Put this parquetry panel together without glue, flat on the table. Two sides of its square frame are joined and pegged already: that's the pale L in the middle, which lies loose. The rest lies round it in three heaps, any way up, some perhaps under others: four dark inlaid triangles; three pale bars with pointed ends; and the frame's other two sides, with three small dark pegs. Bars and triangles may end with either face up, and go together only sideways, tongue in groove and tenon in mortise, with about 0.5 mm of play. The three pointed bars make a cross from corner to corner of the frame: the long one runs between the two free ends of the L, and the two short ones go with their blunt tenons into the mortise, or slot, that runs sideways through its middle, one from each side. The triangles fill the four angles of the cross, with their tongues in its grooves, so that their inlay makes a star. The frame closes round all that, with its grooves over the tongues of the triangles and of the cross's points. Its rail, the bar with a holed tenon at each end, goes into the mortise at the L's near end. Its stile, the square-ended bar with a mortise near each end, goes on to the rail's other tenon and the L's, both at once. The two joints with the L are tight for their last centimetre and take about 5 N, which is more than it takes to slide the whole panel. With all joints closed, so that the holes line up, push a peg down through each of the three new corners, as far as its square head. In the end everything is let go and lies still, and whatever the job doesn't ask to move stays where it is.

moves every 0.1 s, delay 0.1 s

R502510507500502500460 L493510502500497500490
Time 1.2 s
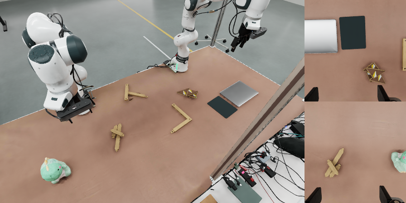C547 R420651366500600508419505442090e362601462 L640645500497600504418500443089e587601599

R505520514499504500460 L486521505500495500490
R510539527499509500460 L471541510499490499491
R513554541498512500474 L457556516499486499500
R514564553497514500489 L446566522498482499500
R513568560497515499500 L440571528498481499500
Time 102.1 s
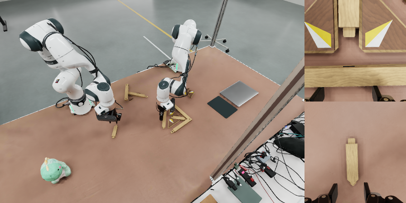C547 R431748426500600500400500508045e356600465 L521770456501600500488500401075e564638546

L514499496499503501500
L511500497499503502500
L508500497499503502500
L507500497499503502500
L505500497499503502500
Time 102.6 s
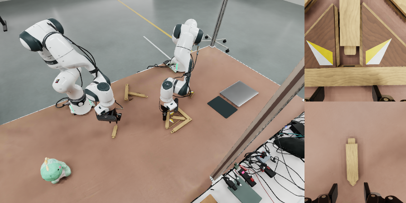C547 R431748426500600500400500508045e356600465 L527770455501600501488501401075e566637546

L504500497499503502500
L503500497499503502500
L502501497499503502500
L501501497499503502500
L500501497499503502500
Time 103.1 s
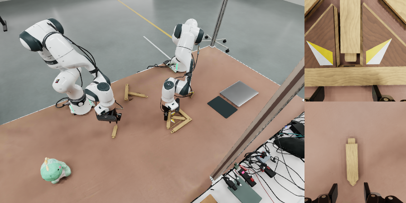C547 R431748426500600500400500508045e356600465 L529770455501600501488501401075e567637546

L499501497499503502500
L498500497499503502500
L498500497499503502500
L498500497
L498500498
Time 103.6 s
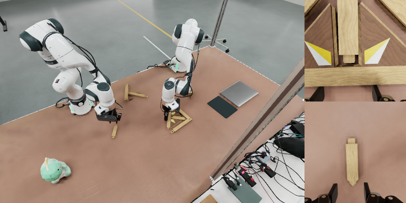C547 R431748426500600500400500508045e356600465 L529770454501600500486500401075e568637546

L498501499
L497501500
L497501501
L497501501
L497501501
L498501500
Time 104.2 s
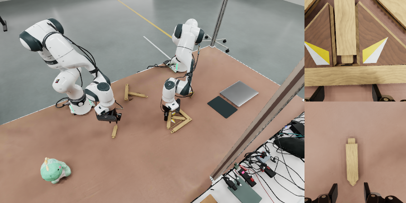C547 R431748426500600500400500508045e356600465 L529770454500600500485500401075e568637546

hold
hold
hold
hold
L500502499
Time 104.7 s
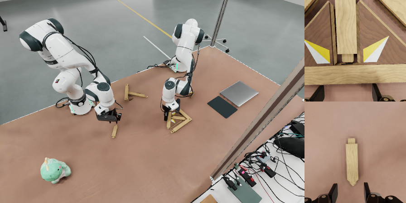C547 R431748426500600500400500508045e356600465 L529770454499600500485500401075e568637546

L501504499500499500500
L502504499
L503504499500498500500
L504503498
L505502497
L507502496
L508502495
L512502495
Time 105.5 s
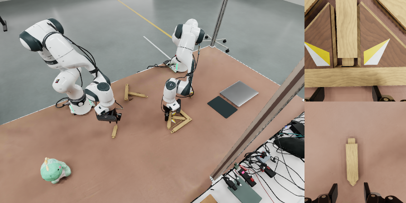C547 R431748426500600500400500508045e356600465 L530770454499600500487500401075e569637545

L514502495
L517502495
L518502496
L519501497
L519501497
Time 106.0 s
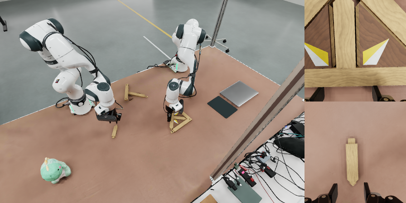C547 R431748426500600500400500508045e356600465 L536770452499600500487500401075e571637545

L518501498
L517500499
L515500499
L513499500
L512499500
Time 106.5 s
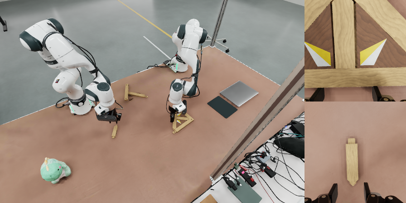C547 R431748426500600500400500508045e356600465 L541771451499600500487500401075e573637545

L510499500
L510499500
L509498500
L508498501
L508498501
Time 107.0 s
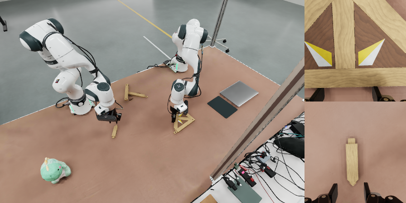C547 R431748426500600500400500508045e356600465 L543771451499600500487500401075e574637545

L506498501
L506498501
L505498501
L505498501
L504498501
L504498501
L504498501
L504498501
L504498501
L503498501
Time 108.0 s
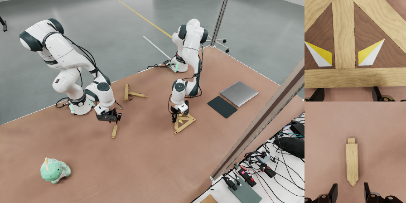C547 R431748426500600500400500508045e356600465 L544771451499600500487500401075e575637545

L501499501
hold
hold
hold
hold
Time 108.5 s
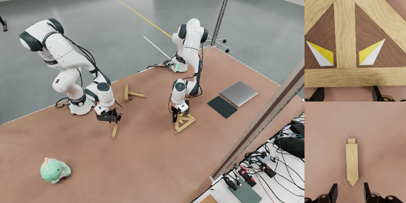C547 R431748426500600500400500508045e356600465 L545770451499600500487500401075e575636545

R499508492500500500514
R499516485500500500514
R498528481500500500513
R498538480
R498535484
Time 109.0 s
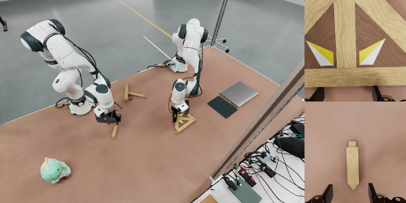C547 R430752423502600501400502508059e360601463 L545770451499600500487500401075e575636545

R500534489
R502530492
R504522493
R504520493
R504518494
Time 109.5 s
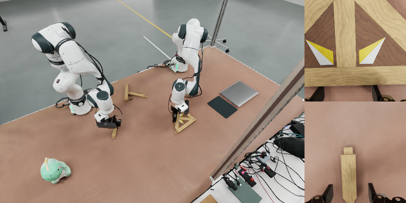C547 R429761421501600501400501508059e373603462 L545770451499600500487500401075e574636545

R504514495
R504514496
R504514496
R504514496
R503515496
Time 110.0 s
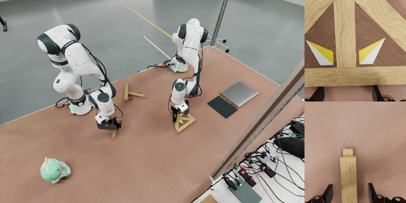C547 R430765421501600501400501508059e379604461 L545770451499600500487500401075e574636545

R502516495
R502515494
R502512494
R502509494
R502506494
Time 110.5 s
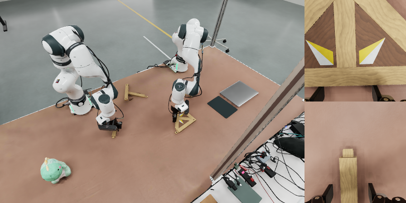C547 R430768421500600501400500507059e383606461 L545770451499600500487500401075e574636545

R502505495
R502504495
R501504496
R501504497
R500503498
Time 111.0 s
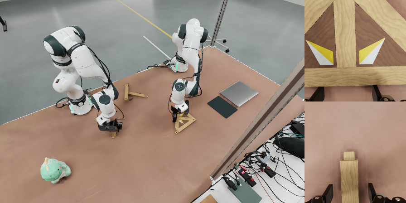C547 R430769420500600500400500508059e385606461 L545770451499600500487500401075e574636545

hold
hold
hold
hold
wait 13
R500498501500500499460 L493496501
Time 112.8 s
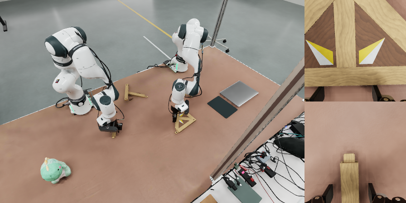C547 R430769420500600500400500507059e386607461 L545770451499600500487500401075e574636545

R500499501500500500460 L486491502
R499499501500500500460 L487472502
R498500502500500500460 L491455503
R498500502500500500472 L501438512501499499500
R498500501500500500473 L508428521502497499500
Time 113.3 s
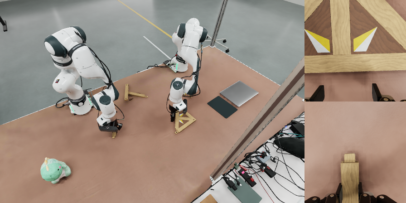C547 R430769420500600500400500508027e385606461 L540763449500600498487498401075e573633548

R499488501500500500473 L518436545505493500500
R499475501500500500473 L526450568507490500500
R502456502500499500490 L534472588509488501500
R504440506501499500490 L538488599510486501500
R521434514502493499490 L539496605511485501500
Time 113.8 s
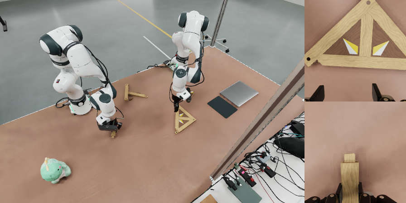C547 R431761418499600498400499505027e377604461 L549747465501600505498505400075e575619561

R535435519502487498490 L539498604510485502500
R556453523501478499490 L537497602508485502500
R572472524499470501490 L537495599507484502500
R582491524497465503490 L533494591506486502500
R589505524497464505490 L530494583505487502500
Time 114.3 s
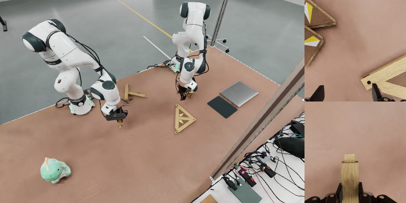C547 R449741429505600502403506477027e364601464 L563748498498598518517518403075e578608577

R592513521496463506490 L523494565503490501500
R594517519496463506490 L517494550502493501500
R596518519496463505490 L510495532500496502500
R596517520497463505490 L504495520499497502500
R596515522497463504490 L502496513
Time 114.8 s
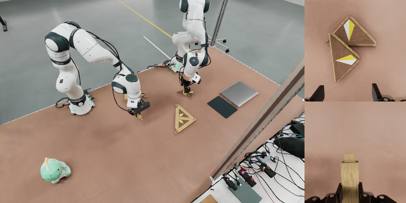C547 R481741439504600501426503433027e386606469 L569748513496598522526522406075e579603588

R596514524498463504490 L501496510
R596514524498464504490 L501496510
R596515524499464504490e571554498 L501496510
R591528522499466503490e571562495 L502496509
R586540519499468503490 L502496507
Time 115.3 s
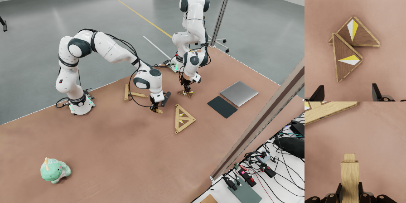C547 R514740451504600501465502406027e407619471 L569747515495598521527522406075e578603590

R565558510498476504490 L501497504
R547571505497483504490
R529568500497490504490
R517558498497495503490 L498501498
R511538496497497502490 L498502498
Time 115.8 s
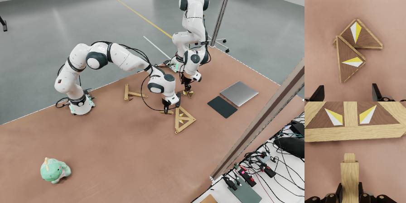C547 R529758454501600502485502401027e422635470 L570746516495598520526521406075e578602593

R508522497498498501490 L499502498
R506513498498498501490 L499502498
R506510499 L500502498
R504511499498498502490 L500502498
R502513500498499502490 L500502498
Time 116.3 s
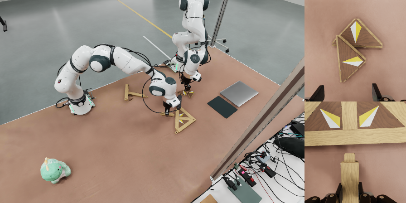C547 R531760454502600501487502401027e425639470 L569746516495598520526521406075e578602593

R502513500 L499502498
R501512499 L499502498
R501508499 L499502498
R501503499 L499501498
L500500498
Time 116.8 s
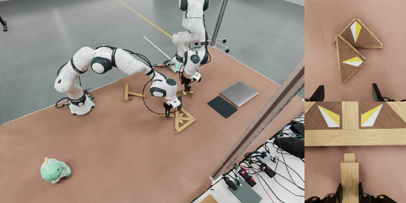C547 R531764453500600500488500401027e426641470 L569747516495598521526521406075e578602592

R500496501
R499496501
R498497501
R497498501
R497499500
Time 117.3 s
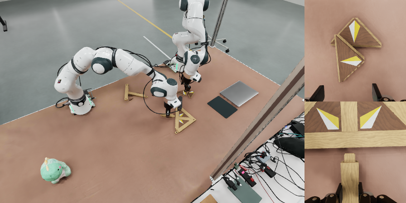C547 R532763453500600500487500401027e427642470 L569747516494598521526521406075e578602592

R497499500
R497499500
R497499500
R497499500
R497499500
R497499500
R498499500
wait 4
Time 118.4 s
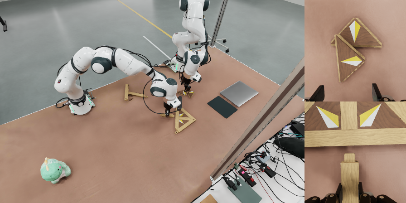C547 R531763453500600500487500401027e426641470 L569747516494598521526522406075e578602592

hold
R502506500500499498490
R504512499
R503517500
R502519500
R503517499
R505516499
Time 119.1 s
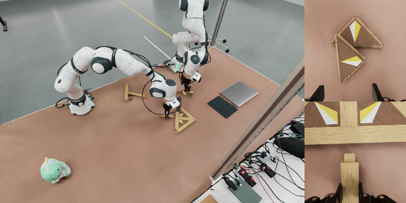C547 R530766454500600500487500401027e426641470 L569747516494598521526522406075e578602592

R506514499
R509512499
R511511498
R514510498
R517509497
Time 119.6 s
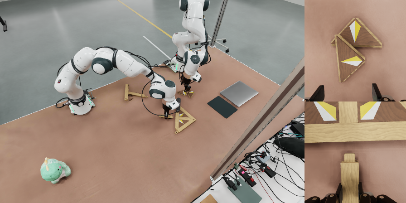C547 R529768454500600500487500401027e427643470 L569747516494598521526522406075e578602592

R520508497
R521508497
R518508498
R515508498
R512507499
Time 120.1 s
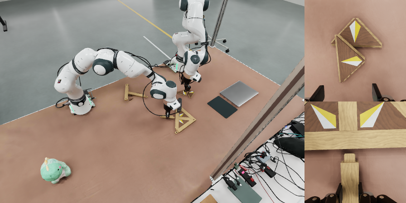C547 R533769453502600499487500401027e428644469 L569747516494598521526522406075e578602592

R510507499
R509506499
R509506499
R508506499
R508505499
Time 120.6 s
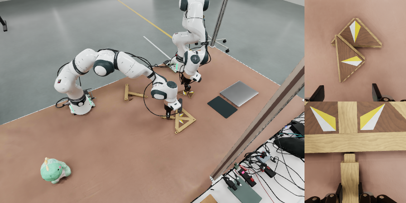C547 R534769453501600500487500401027e429646469 L569747516494598521526522406075e578602592

R506504500
R504504500
R502504501
R501504501
R500504501
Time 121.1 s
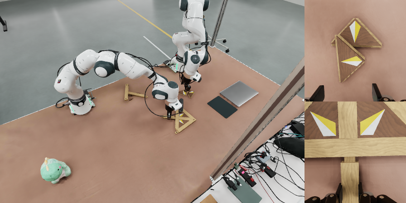C547 R535769453501600500487500401027e430648469 L569747516494598521526522406075e578602592

R500504501
R500504501
R501503501
R502503501
R502503501
R503503501
R504503501
R506503501
R507503500
R507503500
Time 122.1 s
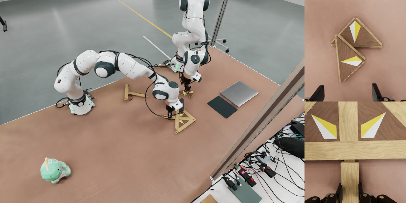C547 R537769453501600500487500401027e430649469 L569747516494598521526522406075e578602592

R506503500
R505503500
R504503501
R503503501
R502503501
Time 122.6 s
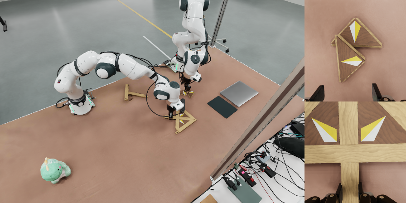C547 R538769452501600500488500401027e431650469 L569747516494598521526522406075e578602592

R501503501
R501503501
R501503501
R501503501
R501503501
R501503501
R501503501 L508509504500500500510
R501503501 L517518508501500500510
R501503501 L519530511500500500509
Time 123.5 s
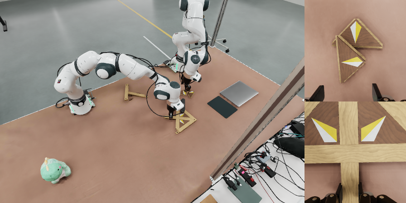C547 R538769452501600500488500401027e431651469 L570747517494597522527522406085e579602591

R501503501 L518538510
R500503501 L513535506
R500503501 L507530503
R500503501 L503523499
R500503501 L502518497
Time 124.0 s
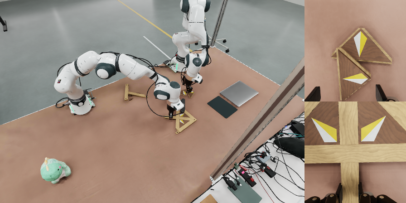C547 R538769452501600500488500401027e431651469 L574757522493597522528523407085e580603588

R500503501 L502515497
R500503501 L502514497
R500503501 L502514497
R500503501 L502517498
R500503501 L502519499
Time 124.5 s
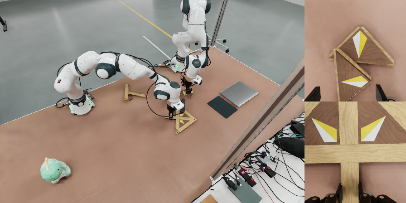C547 R538769452501600500488500401027e431651469 L574759522494597521527522406085e581604585

R500503501 L502517498
R500503501 L502517498
R500503501 L502516498
R500503501 L502516498
R500503501 L502517498
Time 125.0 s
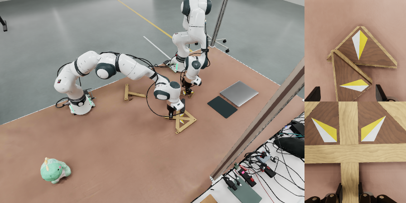C547 R538769452501600500488500401027e431651469 L574763523493597521527522406085e581606582

R500503501 L502517499
R500503501 L502517499
R500503501 L501514498
R500503501 L501511497
R500503501 L501509497
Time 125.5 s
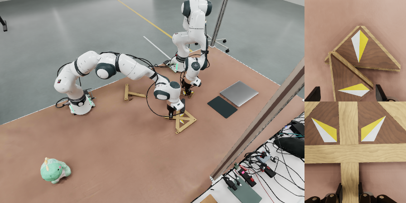C547 R538769452501600500488500401027e431651469 L574766523493597522527523406085e582607580

R500503501 L502507496
R500503501 L502507496
R500503501 L501507497
R500503501 L500505498
R500503501 L500503498
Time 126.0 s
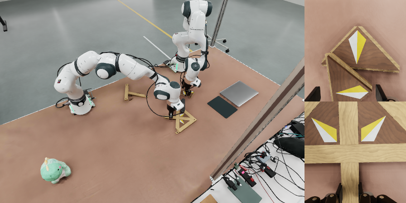C547 R538769452501600500488500401027e431651469 L575768523494598521526522406085e582607579

R500503501 L500501498
R500503501 L500499497
R500503501 L500499497
R500503501
R500503501
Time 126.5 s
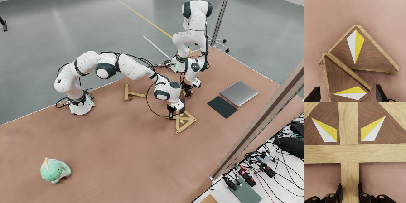C547 R538769452501600500488500401027e431651469 L575768522494598521526521406085e582608578

R500503501
R500503501
R500503501
R500502501500500499521 L500499501501500500460
R500501500500500499521 L500499501501500500460
R500500500500500499521 L500499501501500500460
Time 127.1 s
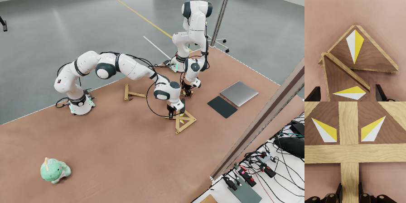C547 R538769452501600500488500401034e431651469 L575768522494598521526522406068e582608578

R499499500500500499514 L500499501501500500460
R500489500 L500500501500500500460
R500481500 L500499501500500500460
R500464500 L500487500500500500460
R498449501 L500475500
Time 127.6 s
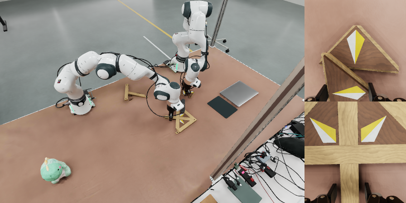C547 R539769452502600500488500401048e430650469 L575768522494597522526523406064e582607579

R495433501 L498456497
R492423500 L496439494498499500490
R484419493500497499500 L484435478494495502490
R476419486499494497500 L472438465491492504490
R457433470499487491500 L457457450489488506490
